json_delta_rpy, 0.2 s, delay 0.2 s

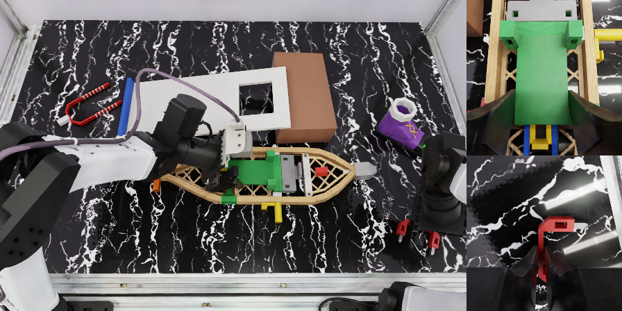R 180 -417 24, -17 -47 -87, -93 36 -1, 6. L 298 -35 34, 0 -87 -50, -100 1 -1, 58. Camera -10 -11 724, 45 -1 -89, 0 -100 1

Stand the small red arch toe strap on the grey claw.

{"right": {"grip": 0.00}, "left": {"grip": 0.52}}
